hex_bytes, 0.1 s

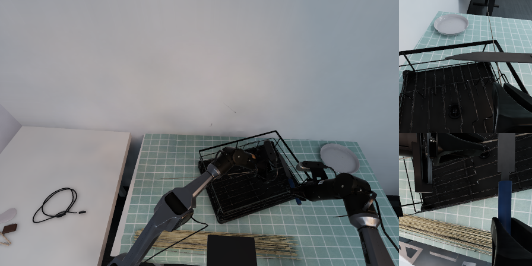R 345 703 300, -24 92 31, 97 23 7, 15. L 295 730 411, 82 57 8, 10 -1 -100, 3. Camera 925, 0 77 63, 100 0 0

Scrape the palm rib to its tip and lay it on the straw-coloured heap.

800800800800800800FFF7FD8017FC800800800FFF
